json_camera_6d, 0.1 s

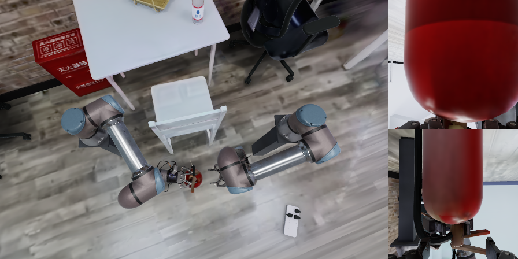R 96 297 1308, -99 13 -2, 13 95 -28, 74. L 6 305 1303, 100 8 2, 7 -96 27, 43. Camera 1769, -1 -28 -96
{"right": {"position": [0.096, 0.297, 1.308], "rotation": [0.012, 0.283, 0.959, 0.128, 0.951, -0.282], "gripper": 0.074}, "left": {"position": [0.006, 0.305, 1.303], "rotation": [-0.040, 0.272, 0.962, 0.073, -0.959, 0.274], "gripper": 0.043}}

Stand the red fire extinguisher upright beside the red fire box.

{"right": {"position": [0.096, 0.297, 1.308], "rotation": [0.012, 0.282, 0.959, 0.128, 0.951, -0.281], "gripper": 0.074}, "left": {"position": [0.006, 0.305, 1.301], "rotation": [-0.030, 0.278, 0.960, 0.073, -0.957, 0.280], "gripper": 0.002}}
